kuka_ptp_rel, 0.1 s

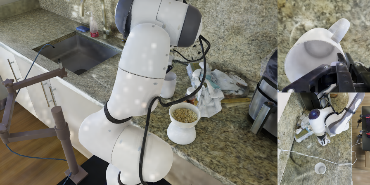R joints 11 26 18 -108 -12 133 14, 561 292 108, 0 0 -100, -35 94 0, 7. Camera -265 -279 816, 59 51 -63, 65 -76 0

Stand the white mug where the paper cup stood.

PTP_REL {A1 0.07, A2 0.01, A3 -0.06, A4 0.18, A5 -0.11, A6 -0.27, A7 0.03}
GRIP(0.0)
